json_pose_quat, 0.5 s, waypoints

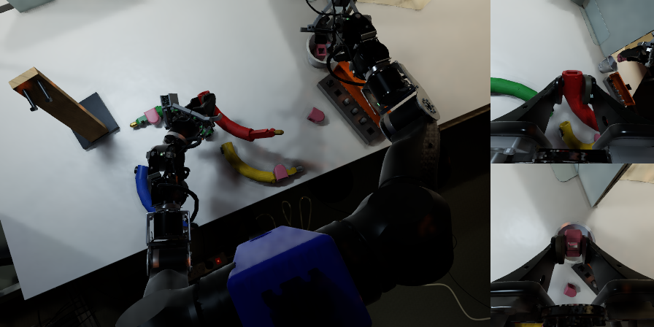R 430 -370 128, 46 -21 -86, -44 -90 -1, 27. L 391 -13 128, 61 -65 -44, -38 -74 56, 30. Camera 93 12 919, 14 -6 -99, -41 -91 0
{"right": {"position": [0.430, -0.370, 0.128], "rotation": [0.053, 0.939, -0.218, 0.260], "gripper": 0.027}, "left": {"position": [0.391, -0.013, 0.128], "rotation": [0.359, 0.848, -0.058, 0.386], "gripper": 0.030}}

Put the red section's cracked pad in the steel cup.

{"right": {"position": [0.430, -0.370, 0.083], "rotation": [0.060, 0.940, -0.216, 0.259], "gripper": 0.000}, "left": {"gripper": 0.000}}
